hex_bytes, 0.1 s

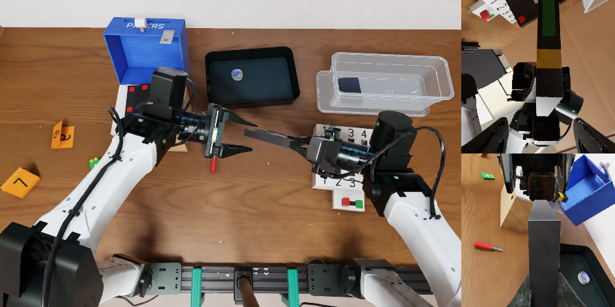R 131 579 221, -90 25 36, 20 -50 84, 14. L 37 550 224, 96 28 -4, 18 -48 86, 46. Camera 786, 0 95 32, 100 0 0

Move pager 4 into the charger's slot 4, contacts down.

7F28187D67E47B984CFFF7FF8097FD7718CA83AA4C
